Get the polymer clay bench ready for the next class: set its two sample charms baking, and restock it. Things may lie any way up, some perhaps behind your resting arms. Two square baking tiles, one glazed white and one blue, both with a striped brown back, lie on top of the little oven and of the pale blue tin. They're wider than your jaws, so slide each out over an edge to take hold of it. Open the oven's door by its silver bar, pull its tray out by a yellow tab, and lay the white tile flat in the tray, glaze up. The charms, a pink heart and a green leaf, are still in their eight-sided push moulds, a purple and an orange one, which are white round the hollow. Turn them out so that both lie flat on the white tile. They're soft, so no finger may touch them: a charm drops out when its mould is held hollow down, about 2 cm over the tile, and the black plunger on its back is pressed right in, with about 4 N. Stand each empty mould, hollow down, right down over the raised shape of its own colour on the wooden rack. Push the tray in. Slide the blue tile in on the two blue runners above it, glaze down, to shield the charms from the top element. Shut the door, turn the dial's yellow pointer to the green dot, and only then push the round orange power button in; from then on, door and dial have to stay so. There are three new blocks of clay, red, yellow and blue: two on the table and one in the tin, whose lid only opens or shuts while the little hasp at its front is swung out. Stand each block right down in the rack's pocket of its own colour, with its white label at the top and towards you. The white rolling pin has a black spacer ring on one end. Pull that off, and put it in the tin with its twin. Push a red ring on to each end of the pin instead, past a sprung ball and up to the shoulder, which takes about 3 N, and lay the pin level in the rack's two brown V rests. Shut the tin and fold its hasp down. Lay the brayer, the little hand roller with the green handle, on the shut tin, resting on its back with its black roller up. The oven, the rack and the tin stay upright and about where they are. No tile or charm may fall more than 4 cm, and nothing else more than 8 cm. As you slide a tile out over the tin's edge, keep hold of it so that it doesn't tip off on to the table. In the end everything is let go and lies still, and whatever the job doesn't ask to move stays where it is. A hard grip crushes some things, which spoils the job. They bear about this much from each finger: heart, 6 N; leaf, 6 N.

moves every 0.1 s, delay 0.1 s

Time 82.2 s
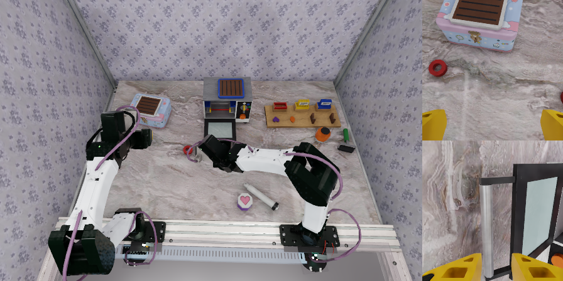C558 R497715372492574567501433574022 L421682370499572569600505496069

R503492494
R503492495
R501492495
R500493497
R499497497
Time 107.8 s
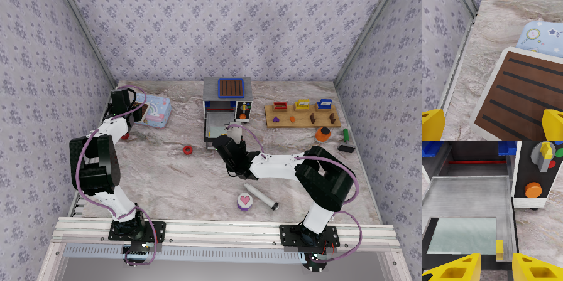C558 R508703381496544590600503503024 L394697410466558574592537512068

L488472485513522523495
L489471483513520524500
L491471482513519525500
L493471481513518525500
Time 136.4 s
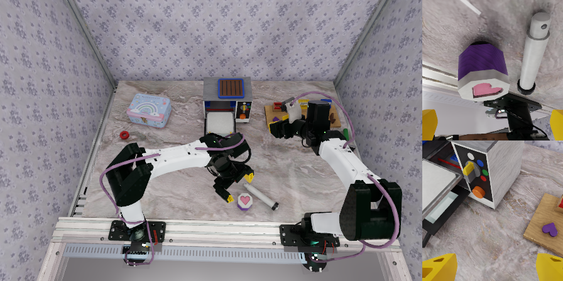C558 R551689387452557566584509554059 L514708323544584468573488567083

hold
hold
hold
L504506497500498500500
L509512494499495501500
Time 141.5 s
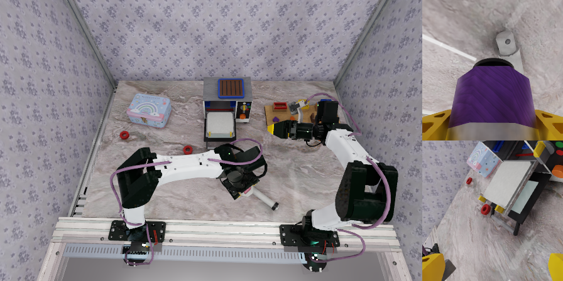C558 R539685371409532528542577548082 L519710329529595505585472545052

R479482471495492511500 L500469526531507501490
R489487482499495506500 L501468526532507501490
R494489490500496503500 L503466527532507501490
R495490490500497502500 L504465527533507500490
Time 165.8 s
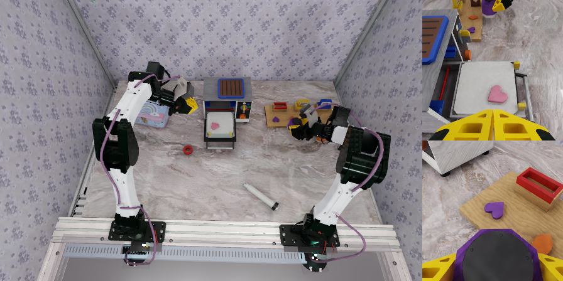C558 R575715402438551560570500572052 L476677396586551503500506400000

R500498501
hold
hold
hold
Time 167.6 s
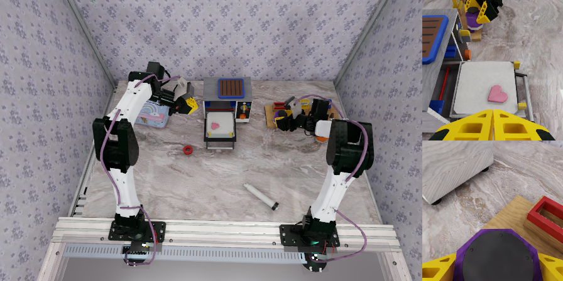C558 R562717415438550561571504570052 L476677396586551503500506400000

R496497514504501497490
R495499513504500497490
R494500512504499497490
R494498512505499497490
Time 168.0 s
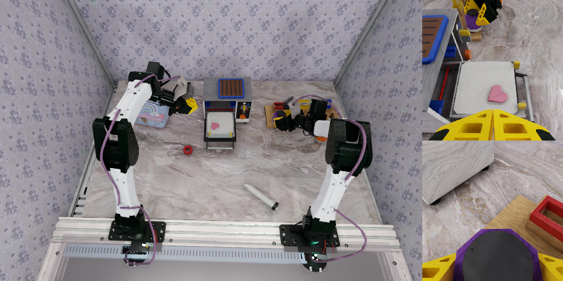C558 R561719415438550560571504570052 L476677396586551503500506400000

R494496512505499497490
R495496511504499497490
R495496511504499497490
R496496510503499497490
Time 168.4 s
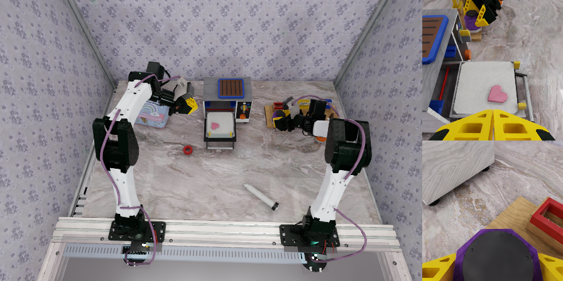C558 R561719416438550560571503570052 L476677396586551503500506400000

R496496510503499497490
R496496509503499497490
R497496507503500497490
R500498504502501497490
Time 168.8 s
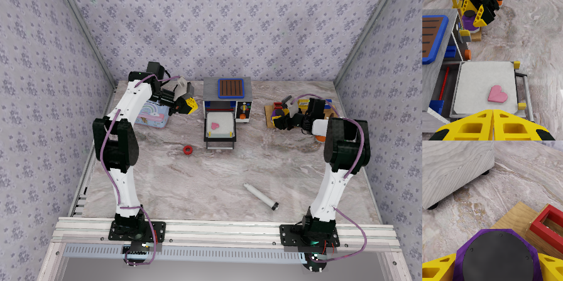C558 R559718418437549560570501572052 L476677396586551503500506400000

R502499503
R502499503
R501498502
R501498501
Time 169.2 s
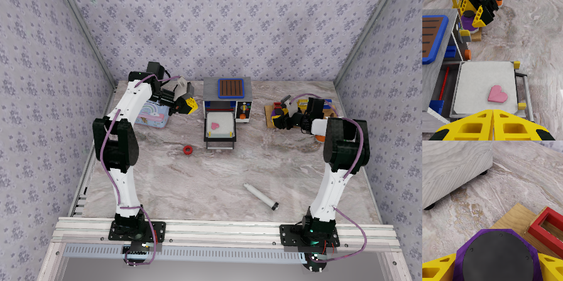C558 R560718418439550561571500571052 L476677396586551503500506400000

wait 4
R499499500
R498499499
R498501500500499501490
R498503500
R498506500499499501490
R498508500
R498507500
R498505500
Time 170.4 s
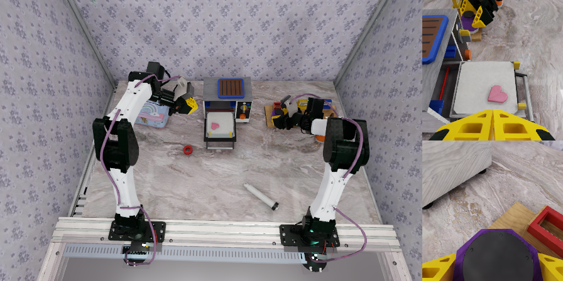C558 R560719418439551561571500571052 L476677396586551503500506400000

R498503500
R498502500
R498502500
R498502500
R498501500
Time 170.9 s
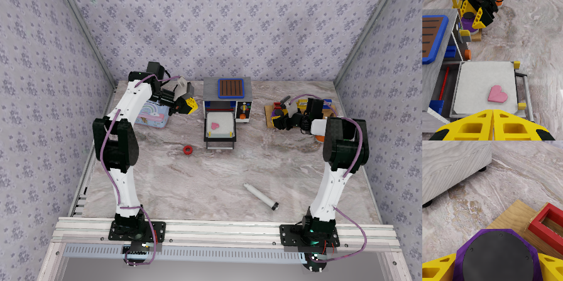C558 R560720418439551561571500571052 L476677396586551503500506400000

hold
R499500500499499501514
hold
R499500499499500500515
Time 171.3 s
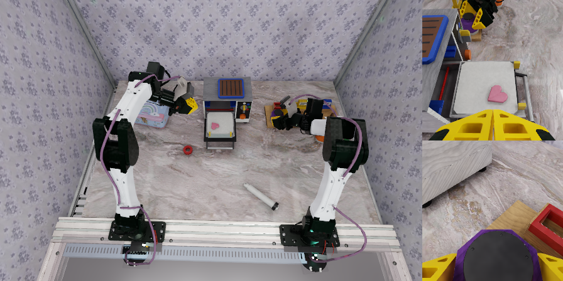C558 R560719419438550561570500571064 L476677396586551503500506400000

R500503497498500500505
R508498491499502500500
R516491484499504500500
R524479476501507499500
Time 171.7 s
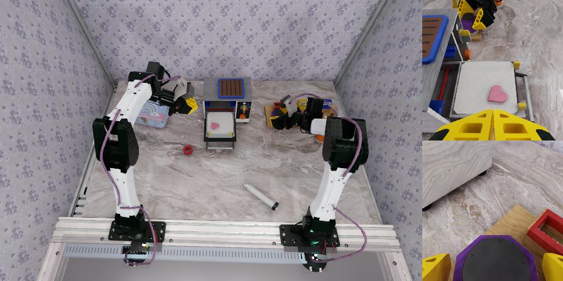C558 R560720417438550560570501571069 L476677396586551503500506400000

R530462471505508499500
R525459480506507499500
R516470489505505499500
R506488492
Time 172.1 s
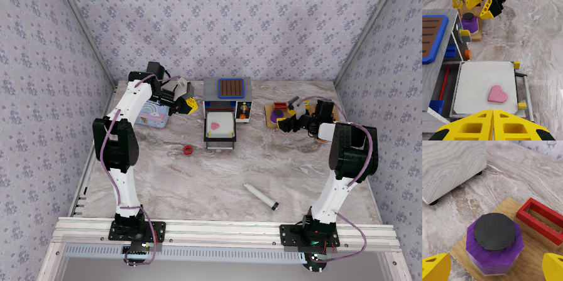C558 R567710413443547567575496566069 L476677396586551503500506400000

R504499492
R504499492
R504498492
R502497494
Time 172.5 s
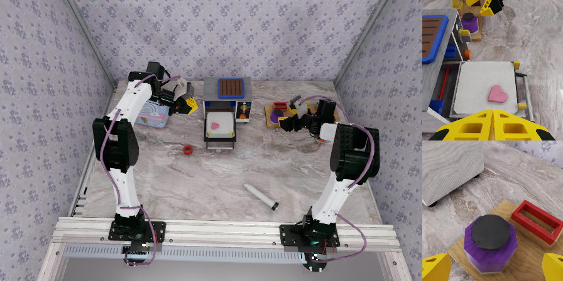C558 R567712412442548566575498567069 L476677396586551503500506400000

R502494497
R502495498
R501499498
R501503498
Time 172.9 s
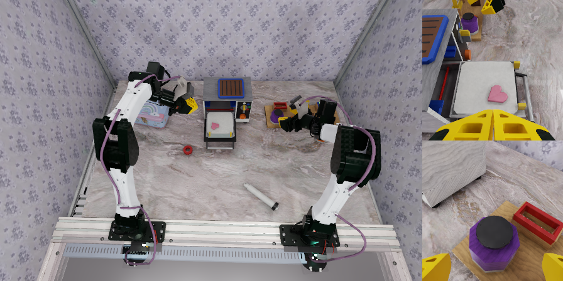C558 R566709411443547567575496566069 L476677396586551503500506400000

R501504499
R502502500
R502501501
R502501501
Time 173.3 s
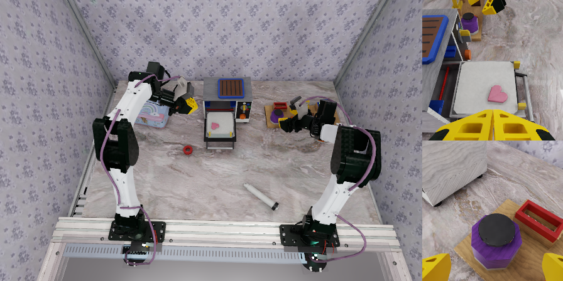C558 R566710410442548566575497567069 L476677396586551503500506400000

R502501501
R502501501
R501500501
hold
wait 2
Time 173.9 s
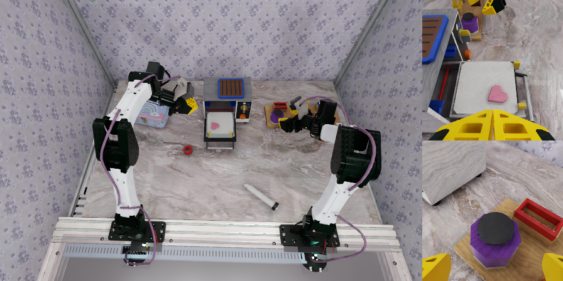C558 R567710410444548567576497565069 L476677396586551503500506400000

R507502494500508499500
R514504487499515498500
R519503480499521498500
R523496483503524498500
R525491486506526498500
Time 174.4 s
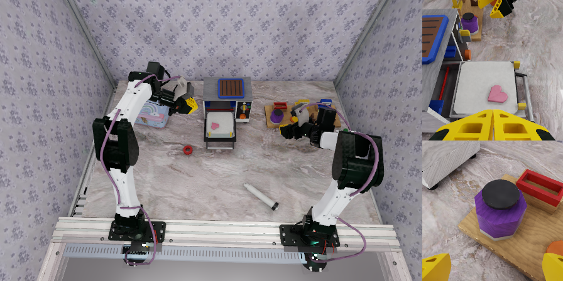C558 R570715402455554571585501553069 L476677396586551503500506400000

R526491486507526499500
R528490485508527500500
R529489484509527500500
R532488485510527501500
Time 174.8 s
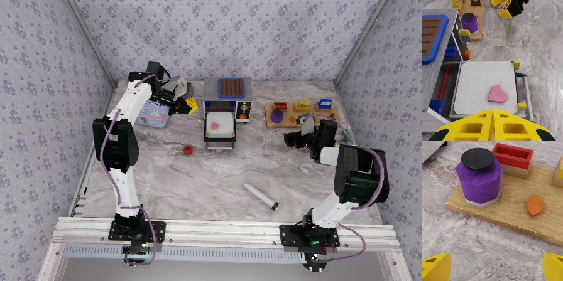C558 R577717392474554580595500530069 L476677396586551503500506400000

R534486487511528501500
R539486491510528500500
R542486494510528500500
R545486499510526500500
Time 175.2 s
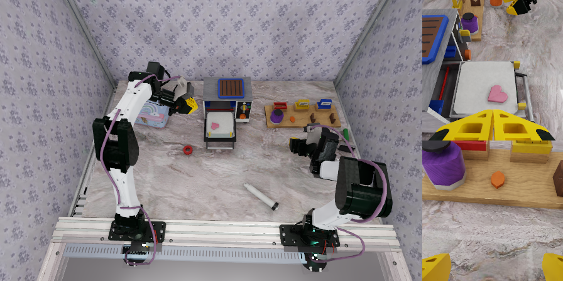C558 R588718385498552586600501502069 L476677396586551503500506400000

R542487501509524499500
R537487503508520499500
R527489504507515499500
R523492503505512499500
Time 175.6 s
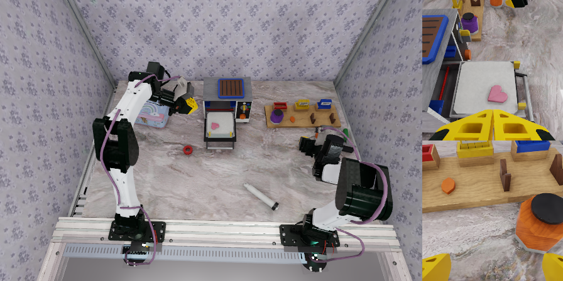C558 R597716384513549586599501484069 L476677396586551503500506400000

R519495502504509498500
R517496502504508498500
R516497503504507498500
R514498503503506499500
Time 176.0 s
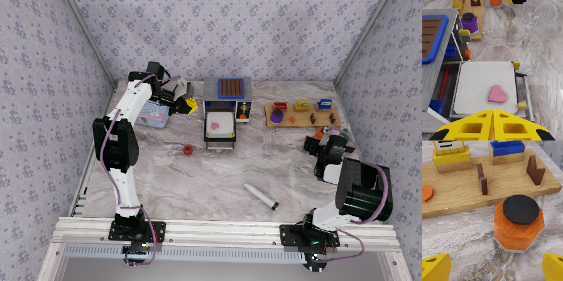C558 R602715384520548586597501476069 L476677396586551503500506400000

R514500502502506499500
R513500502502506499500
R512501503502505498500
R509500503502504498500
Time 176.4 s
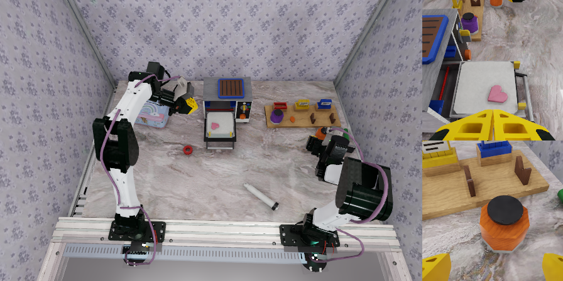C558 R605716383524548584596501472069 L476677396586551503500506400000

R507499504502503498500
R505497505503502498500
R504497505503502499500
R504497505503501499500
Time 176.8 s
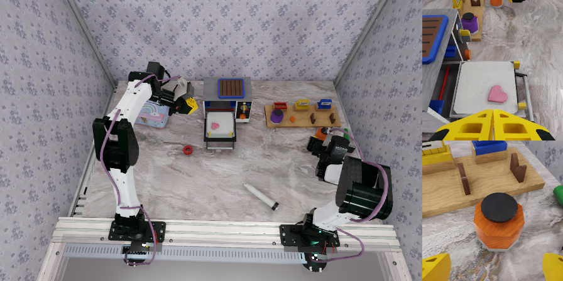C558 R605716383524548584596501471069 L476677396586551503500506400000

R504497505503501498500
R504497504503501498500
R503496504
R502496503
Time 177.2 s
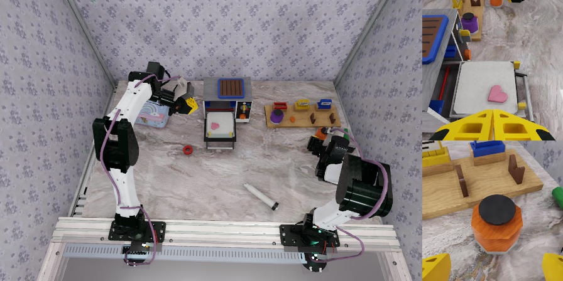C558 R606716384526547585596501470069 L476677396586551503500506400000

R501498501
hold
hold
hold
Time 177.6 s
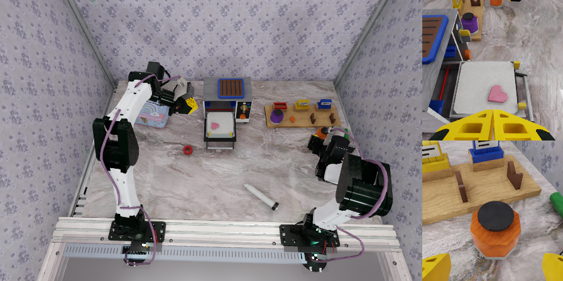C558 R606715384526545585595501470069 L476677396586551503500506400000

hold
R502509510497500501500
R505515517495500502500
R505513518496500501500
R505507518
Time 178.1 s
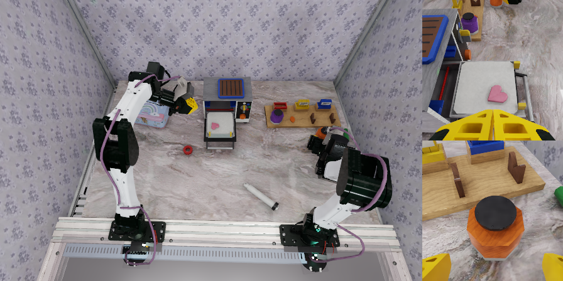C558 R608720387526549583595501470069 L476677396586551503500506400000

R504506516499500500500
R505505517499500501500
R504502516
R503499512
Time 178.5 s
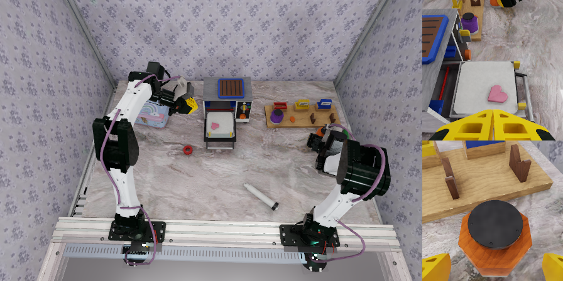C558 R609723392526551582595501470069 L476677396586551503500506400000

R502500510
R502500510
R503499512
R503499512
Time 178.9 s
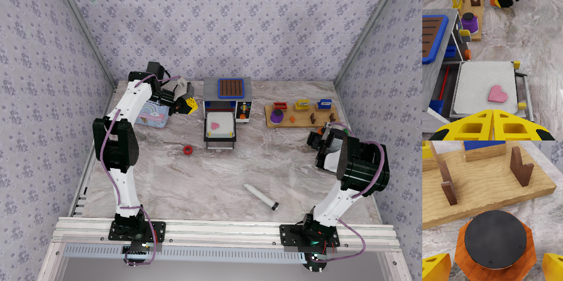C558 R610724394526551582595501470069 L476677396586551503500506400000

R503499512500500500500
R502499509
R501499506
R500500503
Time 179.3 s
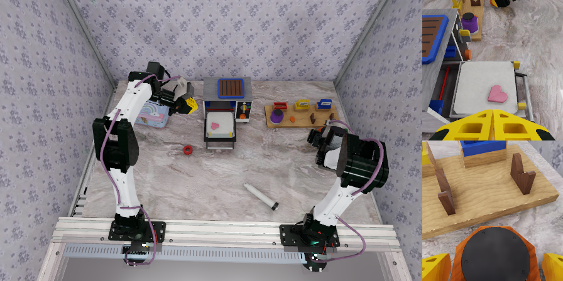C558 R611723396526551582595501470069 L476677396586551503500506400000

R500501502
R499501502
R500501502
hold
R499502500
R499503499
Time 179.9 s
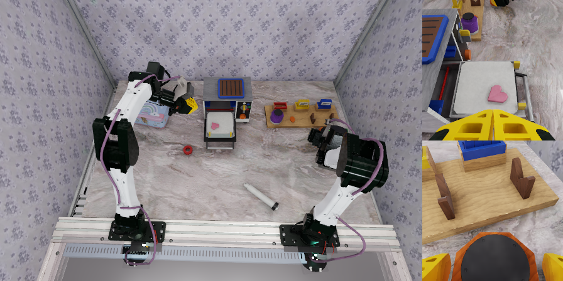C558 R611723397526550583595501470069 L476677396586551503500506400000

R499503499
R499503499
hold
hold
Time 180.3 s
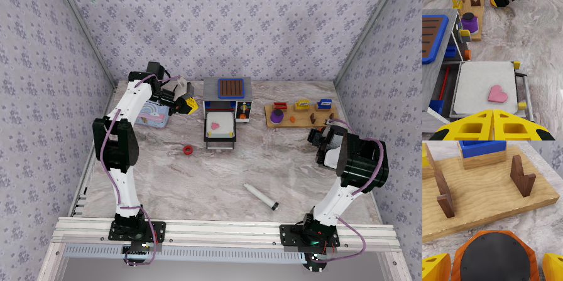C558 R611724397526551582595501470069 L476677396586551503500506400000

hold
hold
hold
R500500500500499500487 L515500502499498501500
R500500500500499500487 L529500505498496502500
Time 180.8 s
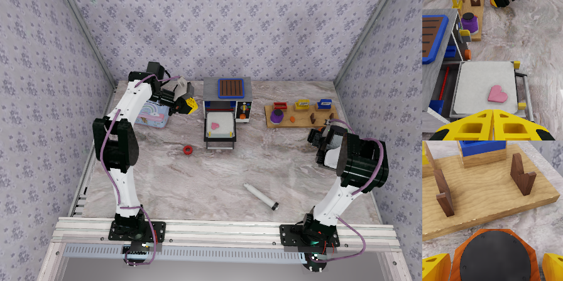C558 R611724396526551582595501470060 L477678396585552503501505400000

R499500500500499500493 L530500506498496502500
R499500500500499500483 L538496504
R499499500500499500483 L539493504502498500500
R499499500500500500489 L531494504503498500500
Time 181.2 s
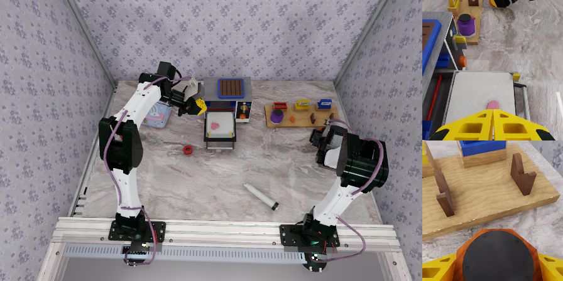C558 R611724396526551582595501470052 L489678396585553502501502400000

R499499500500500500489 L520493501503500499500
R500499500500500500489 L508494500503501499500
R497488500502498499490 L503494500503501499500
R494477499504496498490 L502494501503501499500
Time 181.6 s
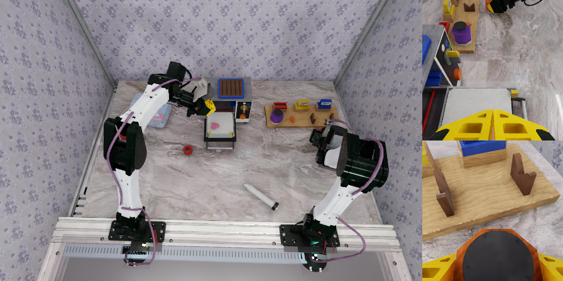C558 R611724396526551582595501470052 L493678394585553500499502400000

R486468501505491497490 L501494501
R477459505507486496490 L501494501
R465461509505480496490 L501494501
R456469511502475496490 L501494501
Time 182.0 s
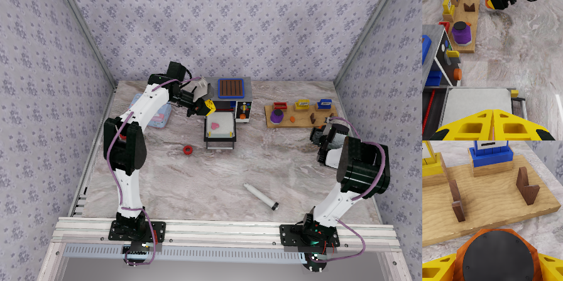C558 R606717397518550585598499480052 L493678394585553500499502400000

R462478510501479497490 L501494501
R460476509501478498490 L501494501
R458473507501477498490 L501494501
R465472507503481498490 L501494501
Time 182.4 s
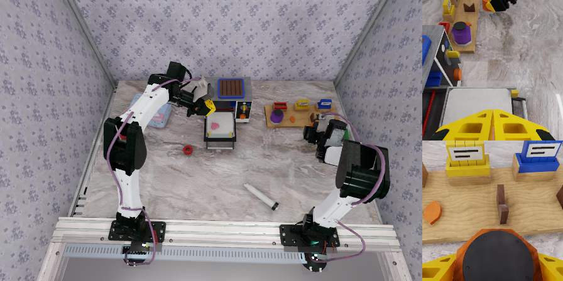C558 R597716399503554584600499497052 L493678394585553500499503400000

R461468506504478498490 L501495501
R458469502503477498490 L501495501
R464472501503480499490 L501495501
R459468500504478499490 L501496501
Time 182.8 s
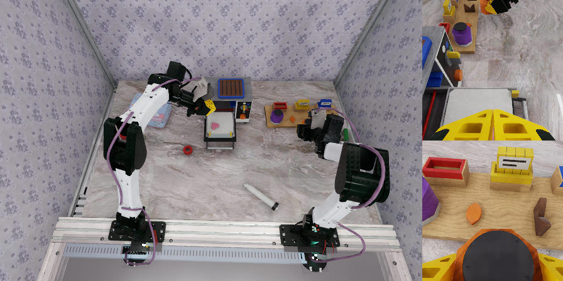C558 R586711401486555582598498518052 L493677395585553501499504400000

R457467497504477499490 L501497501
R463470497504480499490 L500498500
R460467494505478500490
R458466491505477501490
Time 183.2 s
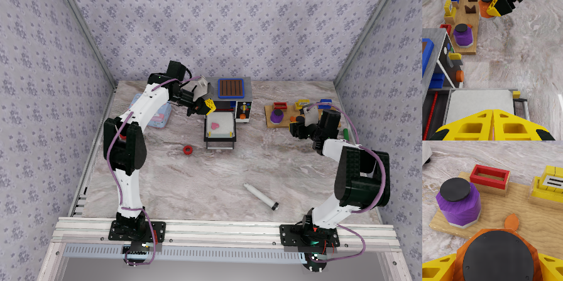C558 R576707400472556578594499535052 L493677395585552501499504400000

R462468491505479501490
R459464489505478501490
R458463486505477502490
R462465486505479502490
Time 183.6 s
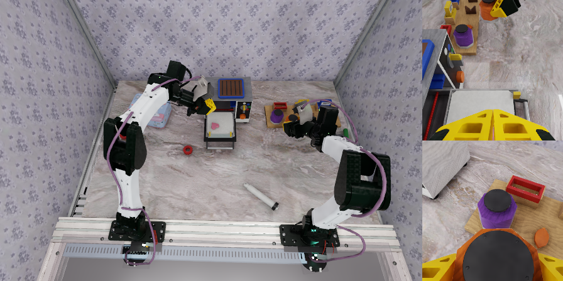C558 R566702398458556571586500551052 L493677395585552501499504400000

R461464482506478502490
R460463478506477503490
R464466479506479503490
R460464480506477503490
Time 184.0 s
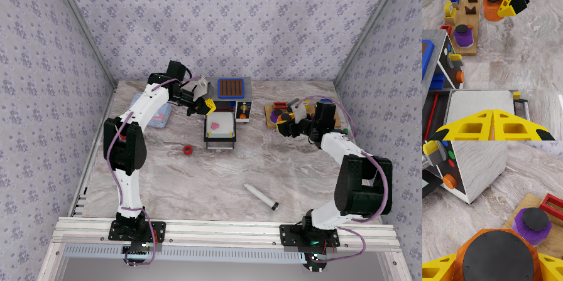C558 R557697394446554564577500564052 L493677395585552501499504400000

R457465480506475503490
R463469483505479503490
R460473484504478503490
R457478486503476503490
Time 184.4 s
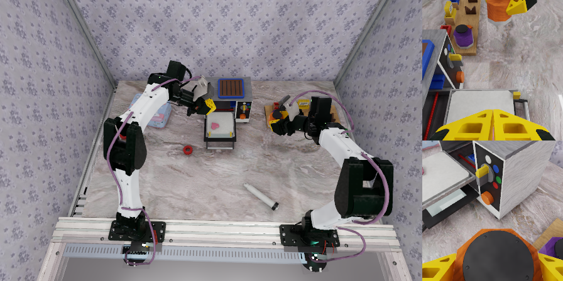C558 R547690392435552555564499577052 L493677395585552501499504400000

R463481489503480503490
R461489494501479502490
R459497496499478502490
R462498498499480502490
